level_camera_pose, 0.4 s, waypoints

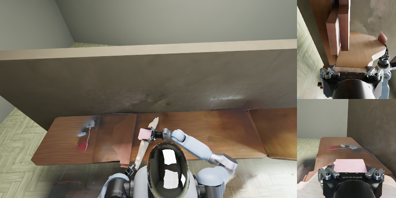R -74 1131 515, -91 35 23, 23 -4 97, 91. L -128 1303 323, 70 -2 71, -4 -100 1, 87. Camera 1346, -2 79 62, 100 2 0
R482783379409535523523496597091 L468826331570498571496400501087

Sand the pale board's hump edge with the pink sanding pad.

R489784392412536531532496595050 L468826331570498571496400501046
